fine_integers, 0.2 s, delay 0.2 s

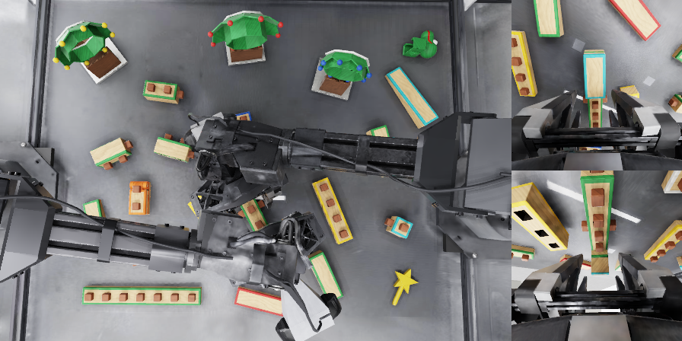R -20 -11 74, -44 -24 -87, 48 -88 0, 51. L -74 -40 93, 0 2 -100, -47 88 1, 50. Camera -7 -11 712, 9 -1 -100, 2 -100 1
-1995,-1084,7420,28303,7186,-7556,5057,-7373,-4026,9303,-7639,30386,257,5034

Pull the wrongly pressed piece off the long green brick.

-1979,-1027,7504,28317,7220,-7555,4982,-7262,-3811,10035,-7681,30419,118,4966
